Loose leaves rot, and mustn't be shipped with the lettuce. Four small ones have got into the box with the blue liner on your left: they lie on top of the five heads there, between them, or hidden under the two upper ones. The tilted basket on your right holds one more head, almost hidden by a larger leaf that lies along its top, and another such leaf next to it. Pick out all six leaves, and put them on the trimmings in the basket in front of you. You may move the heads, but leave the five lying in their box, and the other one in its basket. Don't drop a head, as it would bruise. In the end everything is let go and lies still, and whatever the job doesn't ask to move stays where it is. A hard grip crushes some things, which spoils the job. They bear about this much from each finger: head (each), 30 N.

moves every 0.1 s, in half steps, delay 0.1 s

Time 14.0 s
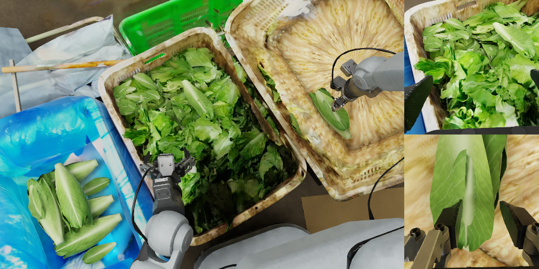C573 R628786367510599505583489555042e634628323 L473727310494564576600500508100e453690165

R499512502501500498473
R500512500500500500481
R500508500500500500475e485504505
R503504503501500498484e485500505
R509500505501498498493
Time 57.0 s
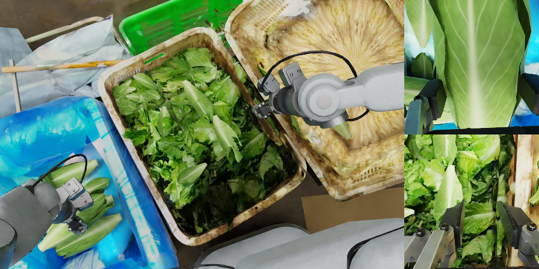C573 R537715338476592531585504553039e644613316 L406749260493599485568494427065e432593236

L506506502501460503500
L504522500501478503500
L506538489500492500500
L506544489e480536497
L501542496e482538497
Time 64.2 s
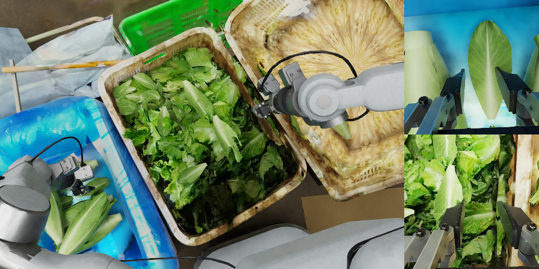C573 R537715338476592531585504553039e644613316 L403775291513599501541495409034e426627248

L502506505
L502508505
L502506505
L502508505
L500500500
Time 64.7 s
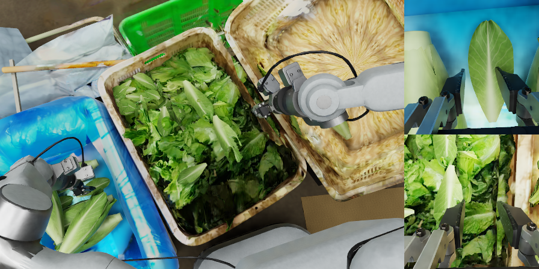C573 R537715338476592531585504553039e644613316 L403776291513599501541495409034e426628249

L500500500
hold
hold
L500500500500500500466
L500500500500500500466
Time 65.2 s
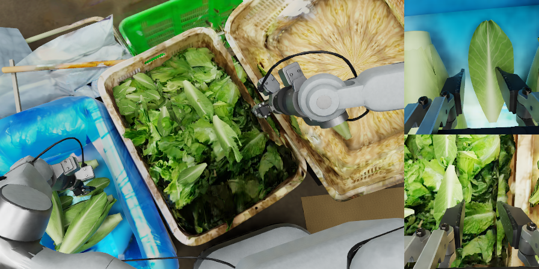C573 R537715338476592531585504553039e644613316 L404776291514599501541495409029e426628249

L499500504500500500477
L499500502500500500492
L499500502500500500492
L501500503500500500493
hold
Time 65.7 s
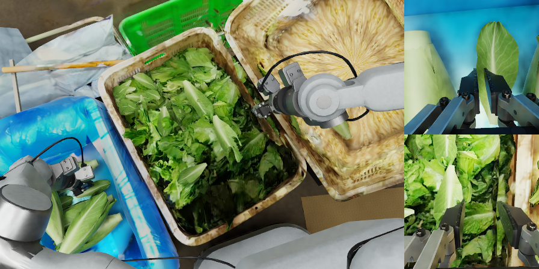C573 R537715338476592531585504553039e644613316 L403776291514599500541495409008e426628248

L498478499
L494454498
L486424497
L483406494
L484408496
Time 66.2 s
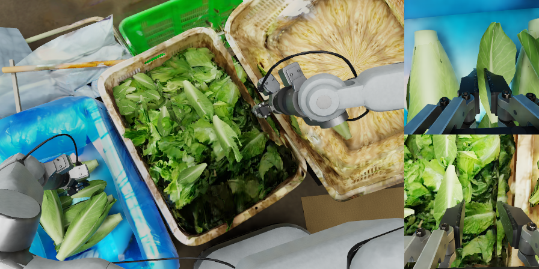C573 R537715338476592531585504553039e644613316 L402765290514599500541494409008e425621245

L486418497
L491440497
L493456497
L497478497
L499492497
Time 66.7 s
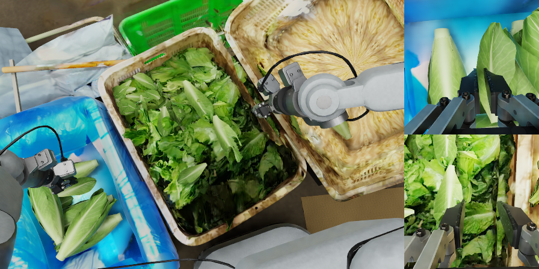C573 R537715338476592531585504553039e644613316 L399749290514599501541495409008e425609237

hold
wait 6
L507474505499498502493
L516448508499496502493
L532412523502494501493
L541392526501492503493
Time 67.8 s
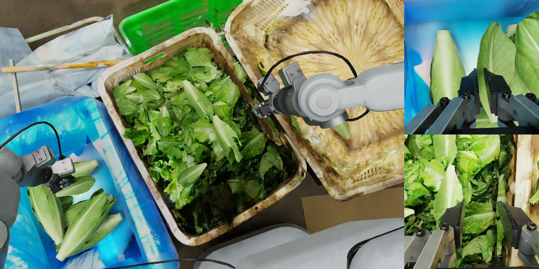C573 R537715338476592531585504553039e644613316 L401742289513599500544494410008e427603235

L560390539501490503493
L577398546499490502493
L594426550499492502493
L606448559501492503493e530458505
L616474560500492500493e525476520
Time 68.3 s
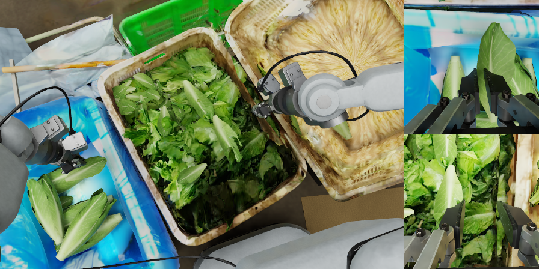C573 R537715338476592531585504553039e644613316 L421718301510600500554495416008e435586233

L621488564500492500493
L620508562499494502493
L621520558499494502493
L613544553497492501493
L605562550497492501493
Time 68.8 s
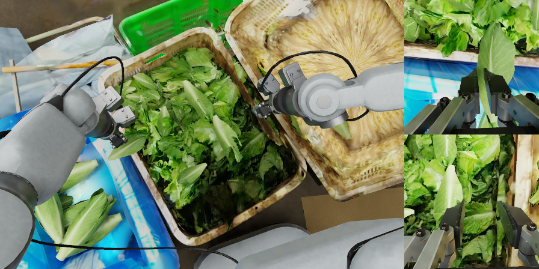C573 R537715338476592531585504553039e644613316 L446719315508600501561496421008e441584243

L590588540497492501493
L579602534497492501493
L563616526497492501493
L555618525497492501493e531574588
L544606519497492501493e535568577
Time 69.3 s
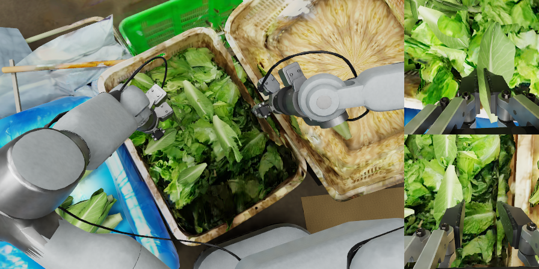C573 R537715338476592531585504553039e644613316 L466742325506600501568496427007e446597263

L535590520499494502494
L526568516
L523550513500498500494
L514524509500498500529
L507508505500500500529e511504511
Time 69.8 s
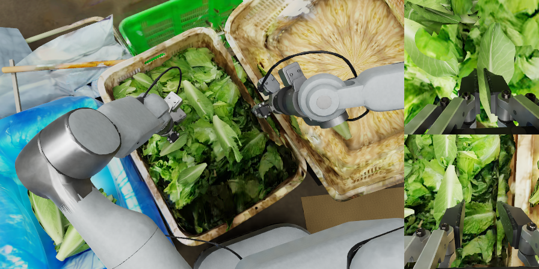C573 R537715338476592531585504553039e644613316 L473760328505600500571496430010e451610275

L500502504500500500522e509498505
L500500504500500500507
L500500504
hold
hold
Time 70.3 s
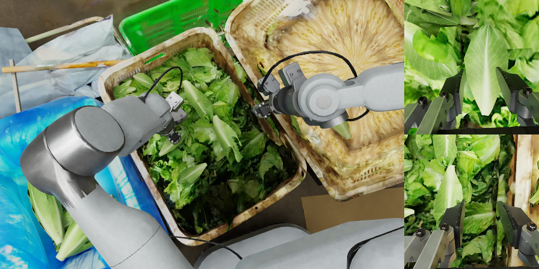C573 R537715338476592531585504553039e644613316 L473761329505600500572496430035e452609276

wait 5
L488474493499502502500
L475448486496504505500
L455412479495506509500
L446390473492508510500
L433384469492508510500e524398453
L427388466493508512500e531402452
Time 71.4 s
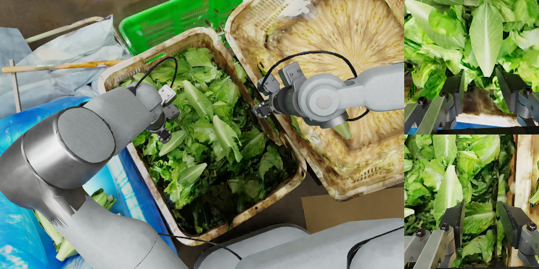C573 R537715338476592531585504553039e644613316 L463740323500600494567496426035e453595268

L407406452493510514500
L399422445491510514500
L387450437491508512500
L383468437491508512500
L381488430489506511500e490488475
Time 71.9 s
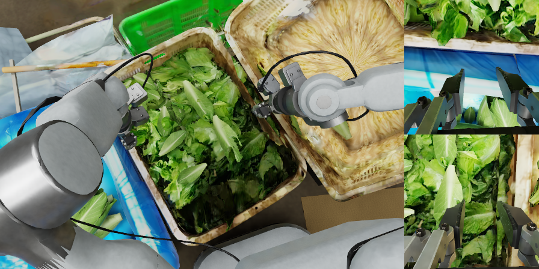C573 R537715338476592531585504553039e644613316 L441724312488599488560497420035e456580258

L380494434491506512500
L376498432491506512500
L378500433492506510500
L383524435491506512500
L389546437491506512500
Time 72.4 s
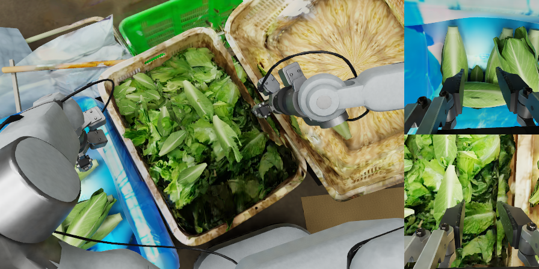C573 R537715338476592531585504553039e644613316 L408724295476595482554497416035e450583255

L408580442489508511496e457564518
L422600452489508511500e456582526
L441616459490506509495
L445620465493506508500
L454608468494504504500
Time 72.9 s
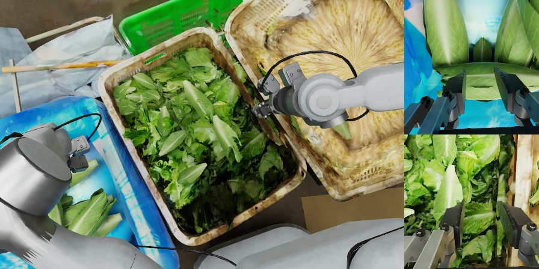C573 R537715338476592531585504553039e644613316 L390746285466591477548496412031e442598259

L463596473
L471570485
L479552488
L489526494
L497510497
